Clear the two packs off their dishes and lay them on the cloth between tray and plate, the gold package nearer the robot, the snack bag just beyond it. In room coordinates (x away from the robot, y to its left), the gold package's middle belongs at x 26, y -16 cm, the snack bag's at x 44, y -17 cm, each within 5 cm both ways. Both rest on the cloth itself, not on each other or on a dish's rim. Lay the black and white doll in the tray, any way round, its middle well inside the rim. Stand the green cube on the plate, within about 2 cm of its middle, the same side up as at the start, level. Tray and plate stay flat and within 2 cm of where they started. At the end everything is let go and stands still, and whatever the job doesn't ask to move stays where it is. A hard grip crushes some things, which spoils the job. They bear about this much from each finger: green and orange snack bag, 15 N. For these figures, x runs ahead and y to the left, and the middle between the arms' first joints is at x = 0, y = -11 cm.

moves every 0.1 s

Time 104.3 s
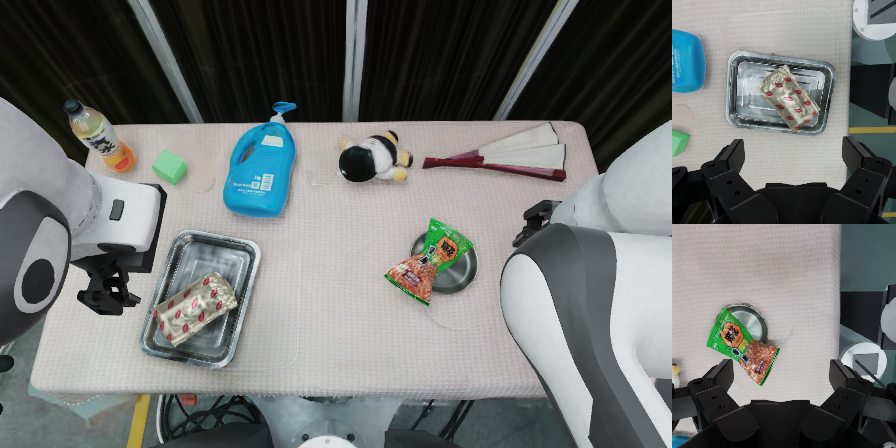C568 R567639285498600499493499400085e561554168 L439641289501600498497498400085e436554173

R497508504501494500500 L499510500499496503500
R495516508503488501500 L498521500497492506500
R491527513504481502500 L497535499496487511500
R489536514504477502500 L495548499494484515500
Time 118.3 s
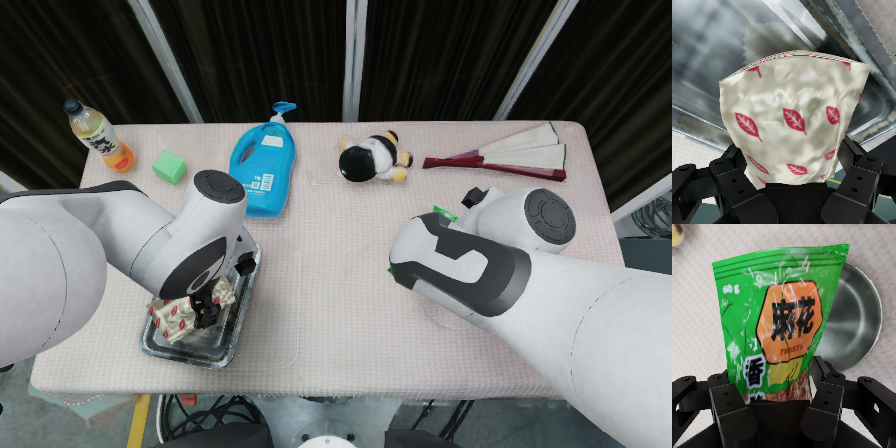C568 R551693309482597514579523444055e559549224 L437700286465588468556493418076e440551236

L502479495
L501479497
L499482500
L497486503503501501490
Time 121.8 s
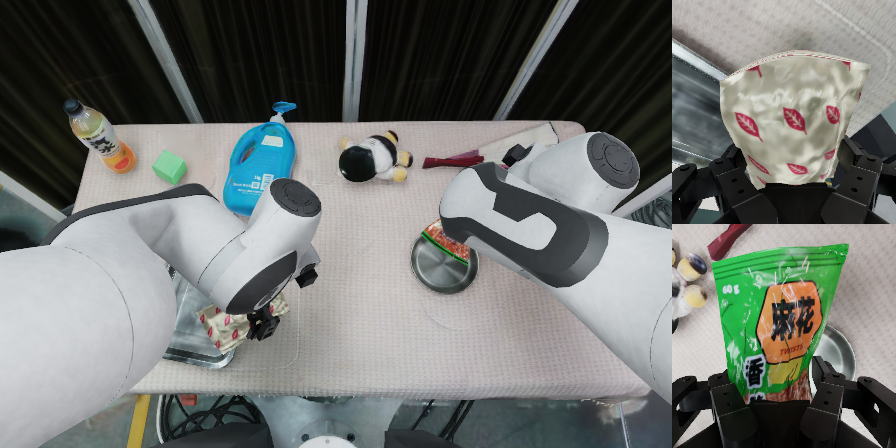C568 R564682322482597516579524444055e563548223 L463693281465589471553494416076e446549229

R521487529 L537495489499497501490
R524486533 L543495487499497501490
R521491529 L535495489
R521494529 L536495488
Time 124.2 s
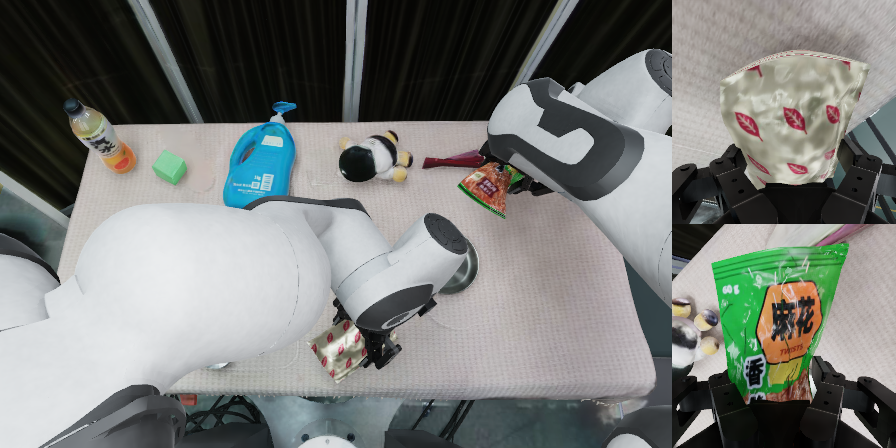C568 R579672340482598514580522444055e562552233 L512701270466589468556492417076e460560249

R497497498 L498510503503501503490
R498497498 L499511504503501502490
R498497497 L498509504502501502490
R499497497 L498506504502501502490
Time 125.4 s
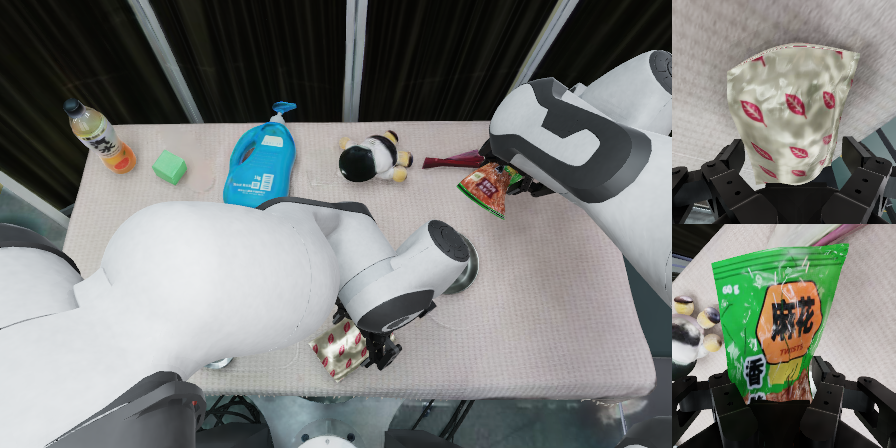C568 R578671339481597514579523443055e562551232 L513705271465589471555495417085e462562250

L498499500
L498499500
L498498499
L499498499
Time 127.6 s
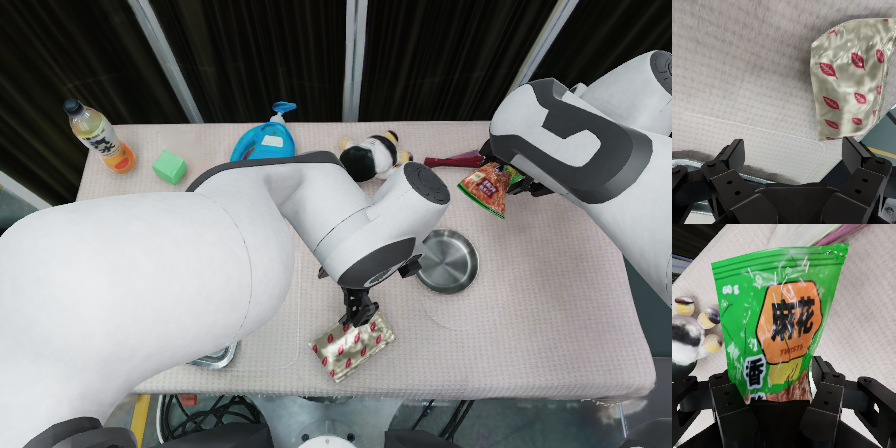C568 R579671339481597514579523443055e562551232 L503690289467591477540491409085e455556243

L470499520502509494500
R494503498 L468498522502510494500
R488505495 L467498523503511494500
R483507493 L463497527503513494500
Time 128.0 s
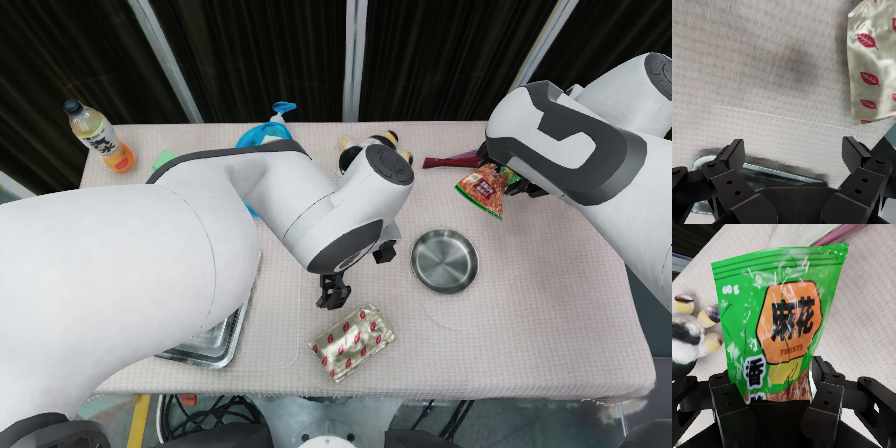C568 R578672339482597514579523444055e562551232 L496690296469593479533490406085e452555242

R484505494 L469498521503510495500
R478505491499501499500 L467498522502510494500
R471506488 L467498523502511494500
R465507485499503499500 L463498527502512494500
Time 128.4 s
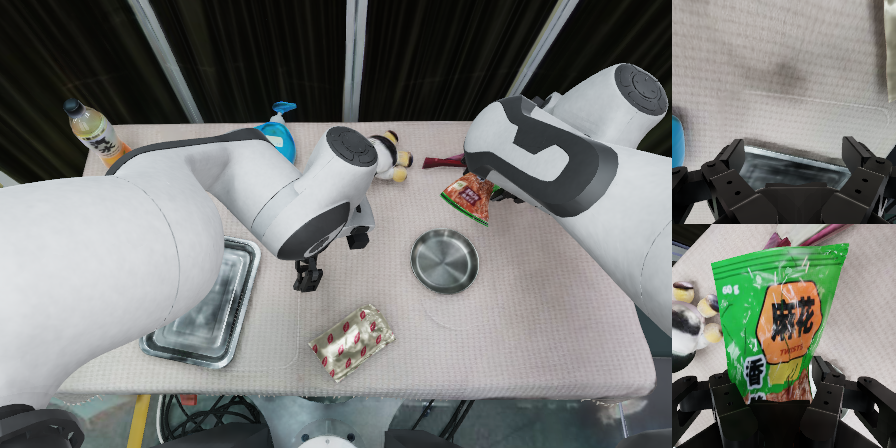C568 R571675337482597514581522446055e561551232 L485689305472595483523489403085e449553241

R470505487499503499500 L469498521503510495500
R469506485498503499500 L469498522503510495500
R468507485498503499500 L468498523503511494500
R464508483498503499500 L465498526502512494500
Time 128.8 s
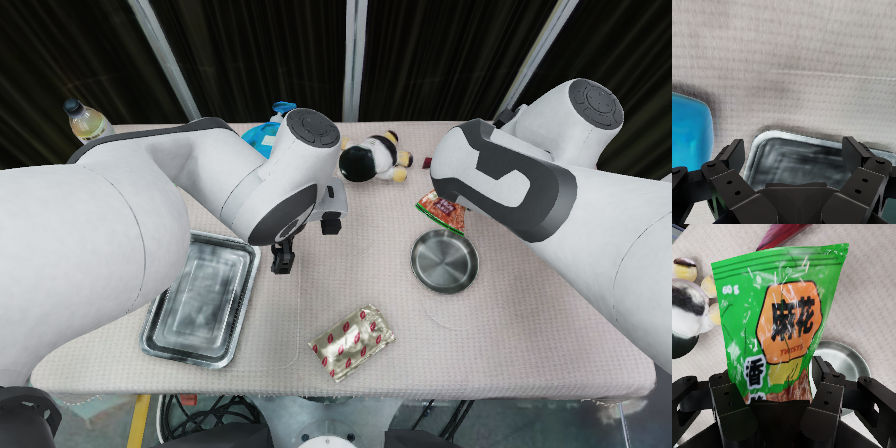C568 R560678333484598512581521445055e559550230 L476688313475596486513489401085e446553241

R471506486499503499500 L470498520502510495500
R469507486499503499500 L468498522502510495500
R468508485499503499500 L468498524503511495500
R464509484498503499500 L466497528503512494500
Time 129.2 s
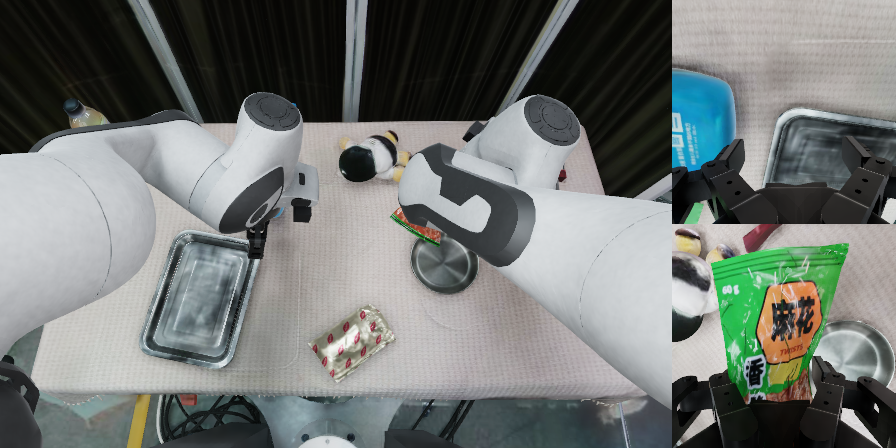C568 R550682329485598512582519445055e557550229 L467688320479597489504490401085e443553242

R471507486498503499500 L472497523503510495500
R470507486499503499500 L471497525502510495500
R469508486499503499500 L471497528502511495500
R465510485499503499500 L468497532502512494500
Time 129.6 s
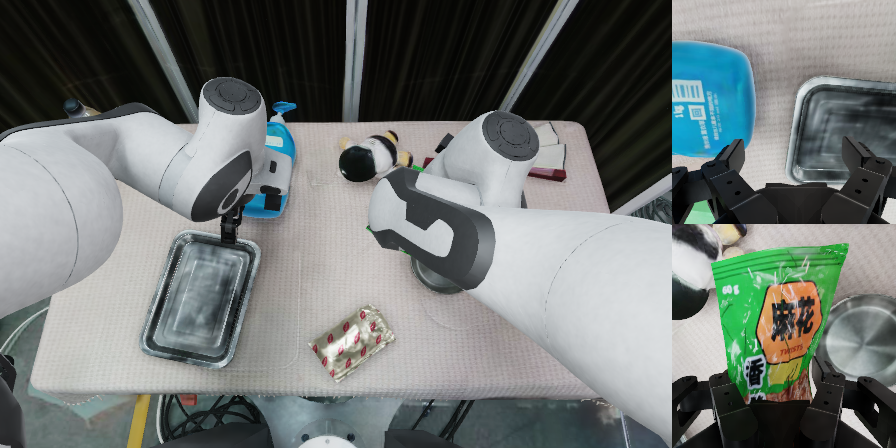C568 R540685325485598511582518445055e555550229 L457687327481598492494491401085e440553242

R472508487498503499500 L475499527502509494500
R471509488498503499500 L474502529502509494500
R470511488498503498500 L474505530501510493500
R466513487498504498500 L472506534501511492500
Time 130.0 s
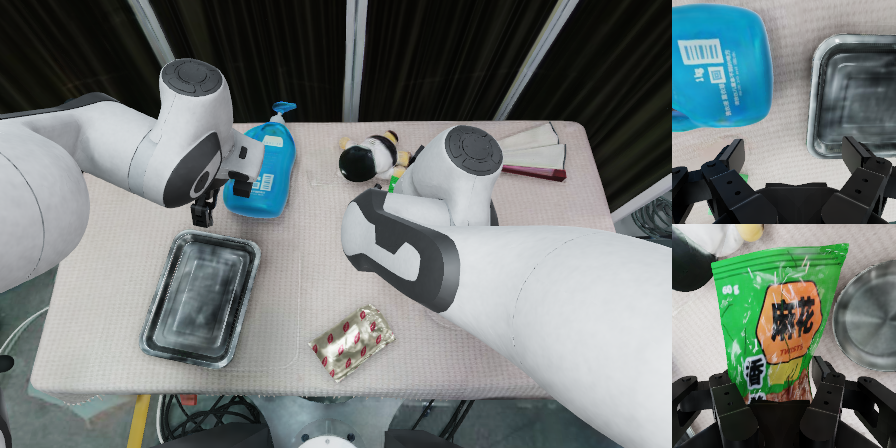C568 R530687321485598510582517445055e553550228 L447684334483598496484493401085e437553243

R472512490498504498500 L479508530500508492500
R474517492499503498500 L478509532500508492500
R478522494499503498500 L477510534500509491500
R477526494499503497500 L474509537501510490500
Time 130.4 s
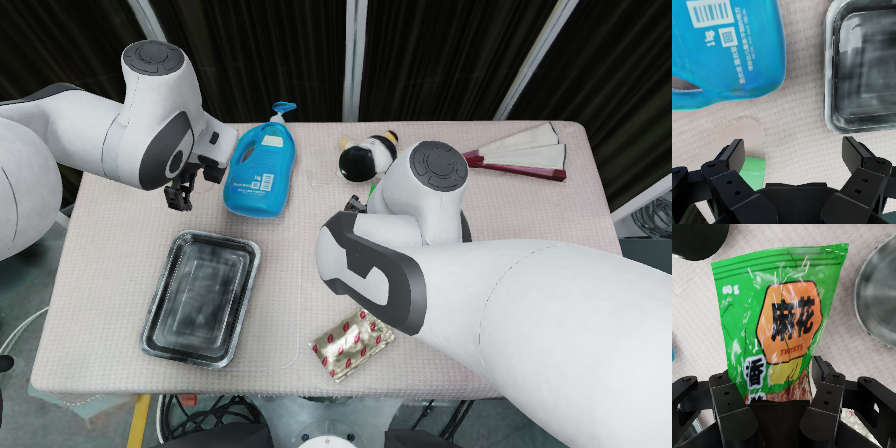C568 R521689317486599509582517446055e551551229 L438684341487599497475494403085e433555246

R482525496498504498500 L479509532501508491500
R485528498498504498500 L477509533501508492500
R489530501498505499500 L476508534501509492500
R491533503499505500500 L474507537501510491500
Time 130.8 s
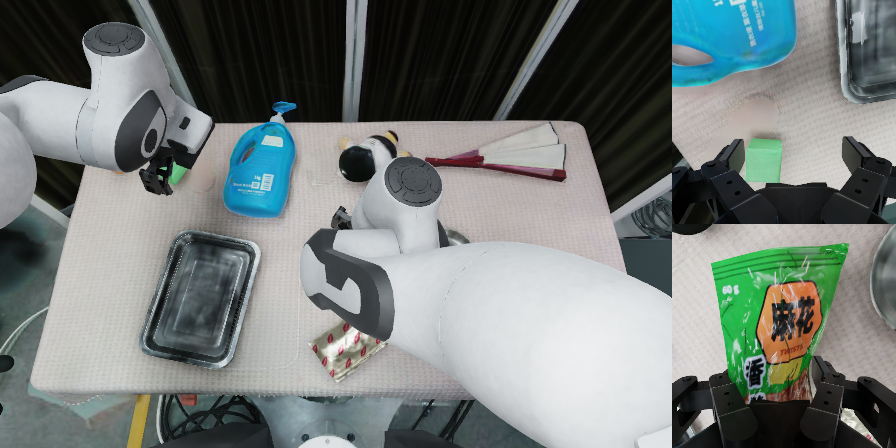C568 R517695314488599509583515446055e547552232 L429683349491600499466496406085e429558250

R493529504499505500500 L479508532501508492500
R495526506499504500500 L480511530500506492500
R498522507499503500500 L483513526500505493500
R499519509 L486513525499505493500
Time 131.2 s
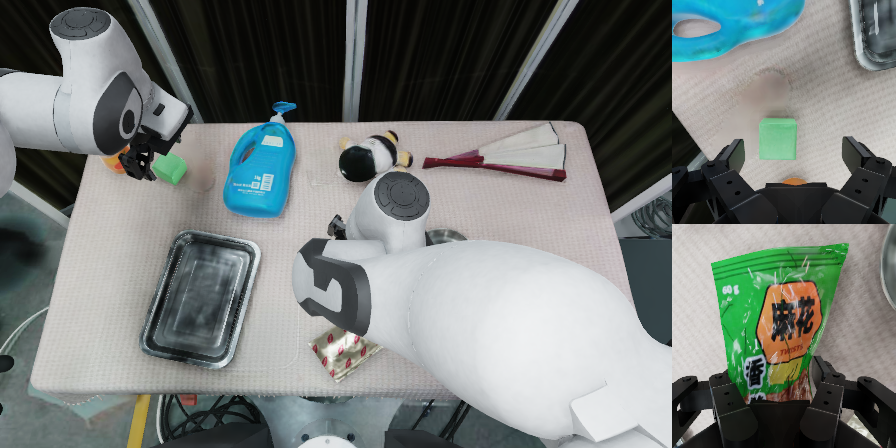C568 R516700313488599509582515444055e543555235 L422684356495600500461498408085e425561253

R499517510 L487512523499504494500
R499515511 L489511520499504494500
R498513511 L494510516500503495500
R498513511 L498512512500502495500
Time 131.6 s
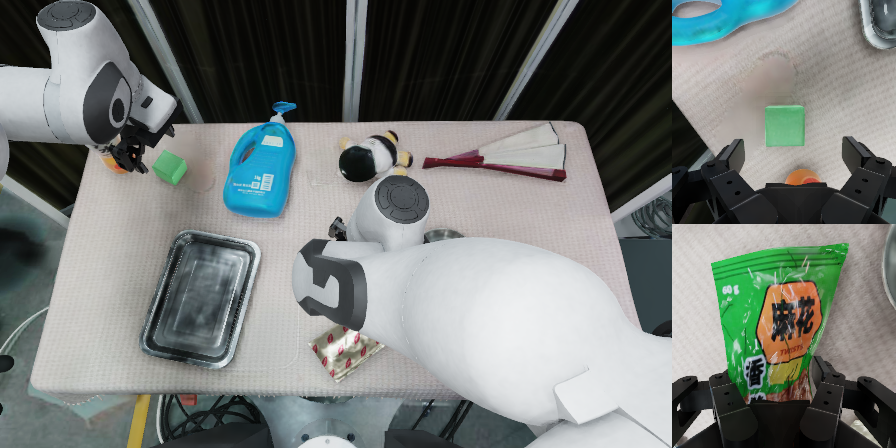C568 R516703313489599509582515444055e543556237 L417685360497600500458498409085e422564257

R497514510 L501514509500501496500
R497515510 L501515508500501496500
R498516510 L501516508500501496500
R498516510 L500517509500501496500
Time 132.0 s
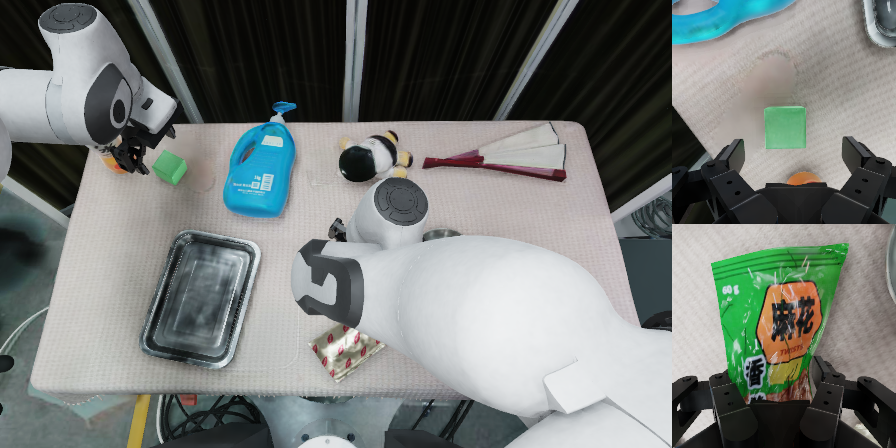C568 R516704313489599509582515444055e542556238 L417687361497600499457498410085e422565258

R498516510 L500517509501501497500
R498514510 L500514509501501497500
R497512510 L500511509501501497500
R497510510 L501509510502501497500
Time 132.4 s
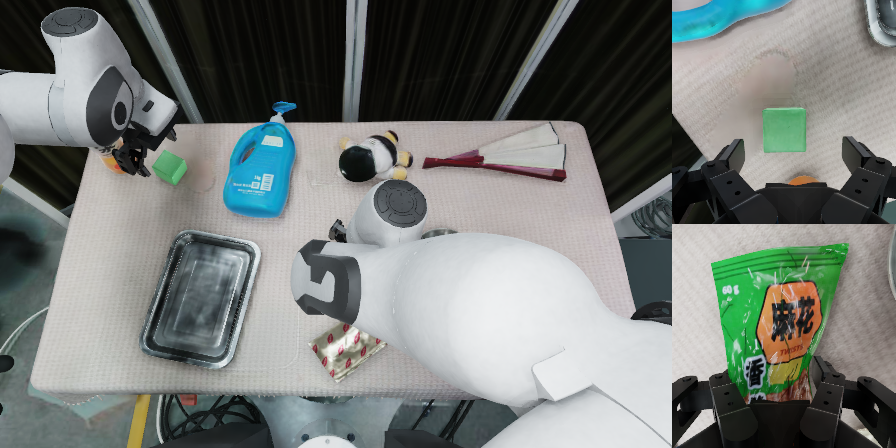C568 R516706313489599509582514444055e541557239 L417689361498600498458497409085e421566260

R497509510 L501507509502501497500
R497509510 L501507509502501497500
R497509510 L501507509502501497500
R498509509 L501507508
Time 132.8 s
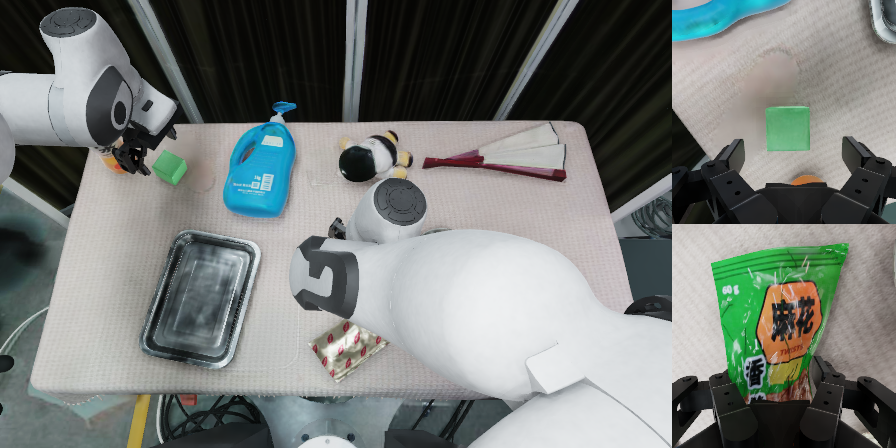C568 R516706314488599509581515443055e541558240 L417690362499600499457499410085e421567260

R499507506 L501506505
R499505503 L502504503
R500502500 L502501501
R500501498 L502498500
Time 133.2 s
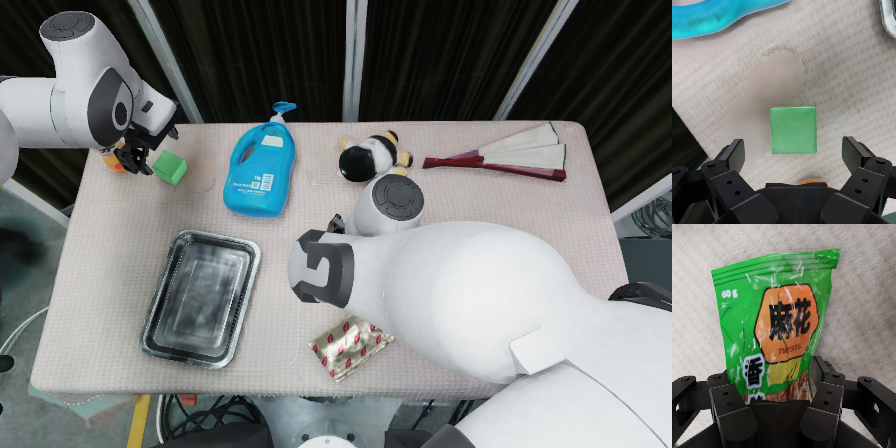C568 R515708316488599509580515443055e540559242 L417692363501600500457500410085e420568261

R500501497 L501497500
R500500497 L501497499
R500500497 L500498498
R500500497 L500498498
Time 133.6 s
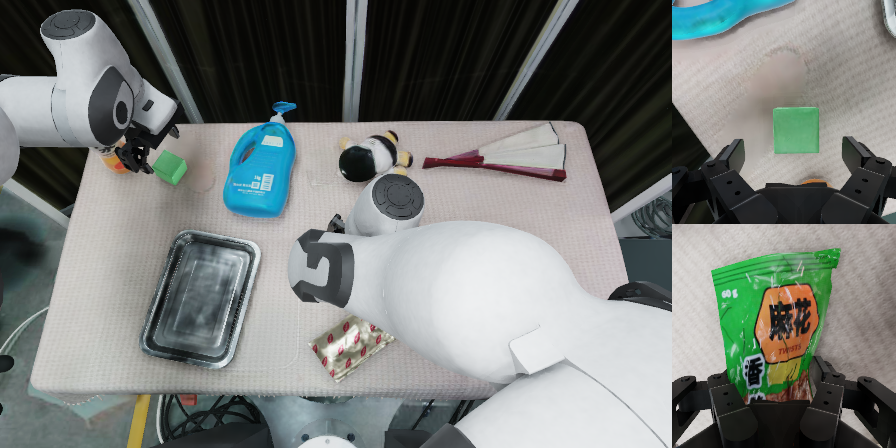C568 R515708316488599509580515443055e540559242 L417691364501600500457501410085e420568262

R501500497 L499498497
R501500497 L499499497
R501500498 L499499497
R501500498 L500498497
R501500498 L500498498
L500498498
R501500499500500500530 L500508497
R501500499500500500530 L499517496
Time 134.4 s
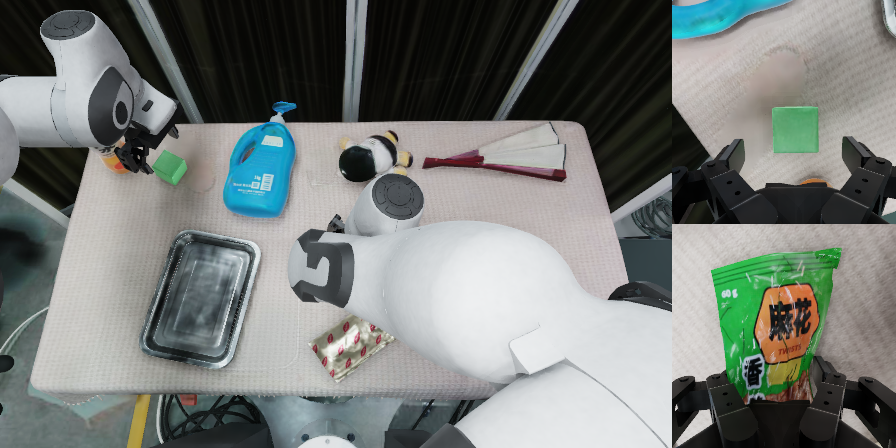C568 R515708316488599508581515443063e540559242 L417692363500600500457500410085e420568262

R501499499500500500529 L499527496
R501499500500500500516 L500535498
R501498501 L500535501
R500497501 L501533503
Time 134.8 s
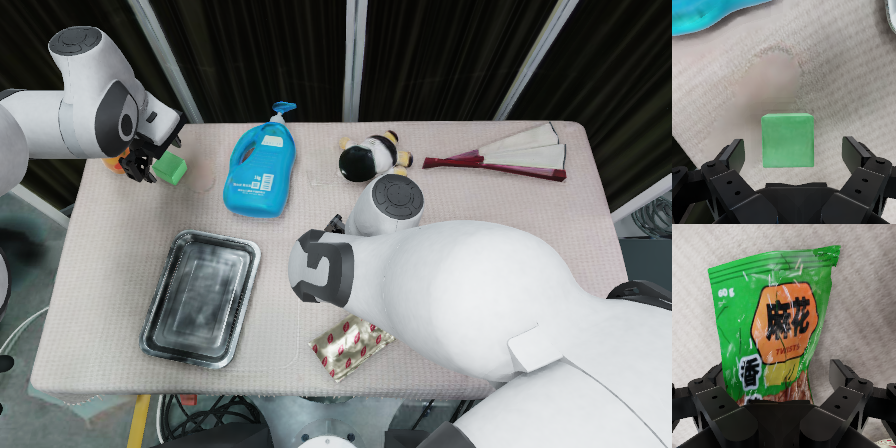C568 R515709315488599507581514443085e540559242 L417698361501600499457500410085e420570263

R501487501 L500528504
R502476500 L499524505
R505461498 L499517506
R507448496 L499512506
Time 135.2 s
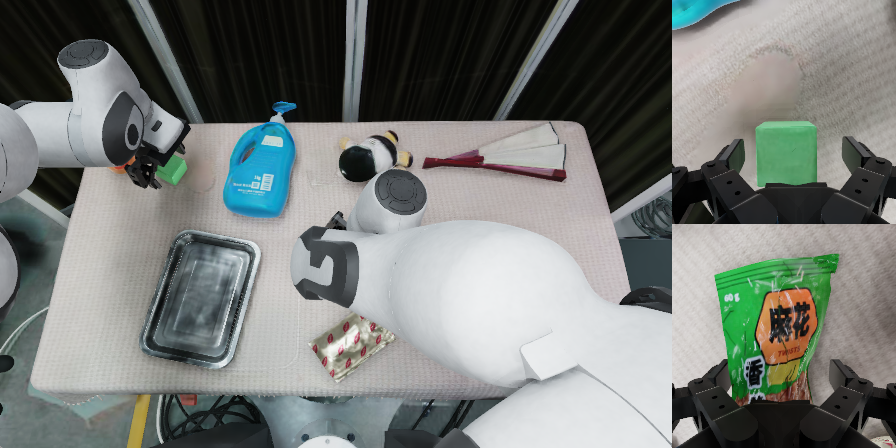C568 R516705316488599507581514443085e541558240 L417703361502600499457500410085e420572265

R505454493 L499509506
R514457485 L498507507
R523462478499501498500 L498507507
R530467476499502497500 L498507506
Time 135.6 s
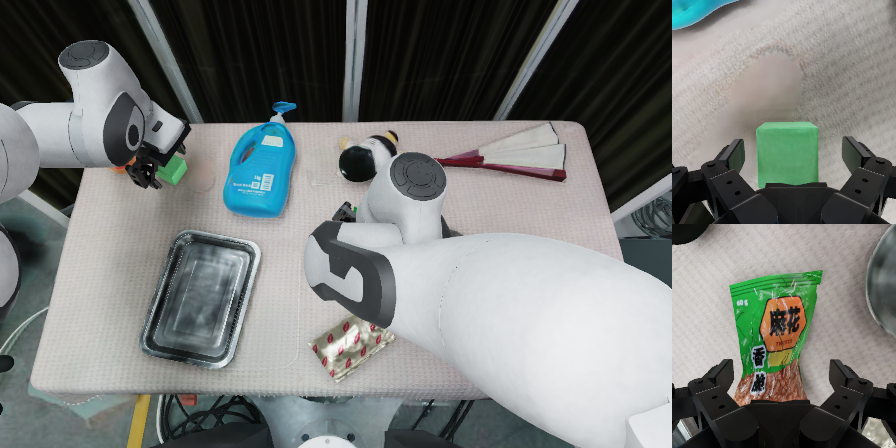C568 R520694315488599507582514444085e548552232 L417703361502600499457500410085e420573266

R536472474499502497500 L498507506501500502460
R539476473 L498506505500500502460
R542480472 L499504504500499501460
R545481472499502498500 L500502503500499500460
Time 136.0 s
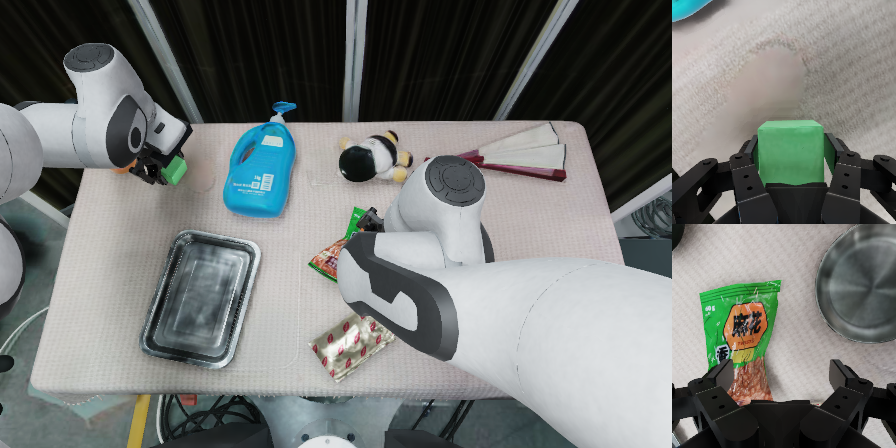C568 R532690310490599506582512444085e556549224 L417705362500600500456500410049e419574267

R546482472 L500500502500499500460
R545481472 L500499500500499500460
R544481473499502499500 L500500499500499500460
R543481472 L500499499500500500460
